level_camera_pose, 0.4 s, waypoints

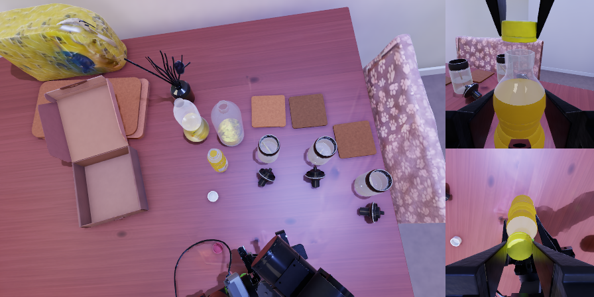R 65 634 -92, -4 100 3, 31 4 -95, 31. L 62 710 -93, 88 1 48, 48 1 -88, 53. Camera 851, -12 96 25, 99 12 0
R516658227496600503531504405031 L515678227588501548548501412053

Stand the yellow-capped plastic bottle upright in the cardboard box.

R515659225496600503532504405000 L516677226588500547547500412012
